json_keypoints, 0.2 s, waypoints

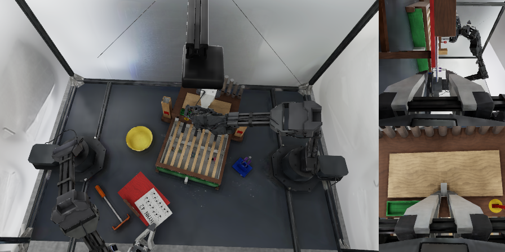R 200 -61 127, 62 -15 -77, -24 -97 0, 10. L -262 113 96, 92 -38 1, -1 -1 100, 31. Camera -283 6 998, 43 0 -90, 4 -100 2
{"right": {"points": [126.2, -42.8, 219.4, 203.6, -46.3, 126.5, 196.5, -75.3, 126.5]}, "left": {"points": [-372.7, 159.3, 95.0, -262.1, 113.1, 121.3, -261.5, 113.6, 70.4]}}

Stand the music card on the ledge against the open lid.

{"right": {"points": [136.9, -46.1, 220.9, 215.6, -54.4, 130.2, 210.8, -73.8, 130.0]}, "left": {"points": [-371.2, 156.2, 96.8, -260.0, 111.2, 122.2, -259.9, 111.2, 71.6]}}
